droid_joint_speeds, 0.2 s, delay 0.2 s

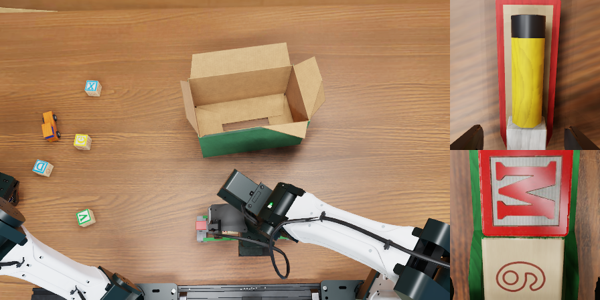R joints 56 91 49 -38 -7 -35, 150 1 51, 1 22 -98, 100 1 1, 85. L joints 50 122 86 -57 -9 -112, 225 556 31, -16 5 -99, 33 94 0, 48. Camera 37 37 882, 33 1 -94, -2 -100 -1

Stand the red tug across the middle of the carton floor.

[0.00, 0.00, 0.01, 0.00, 0.00, 0.00, 0.13, 0.00, 0.00, 0.00, 0.00, 0.00, 0.00, 0.50]
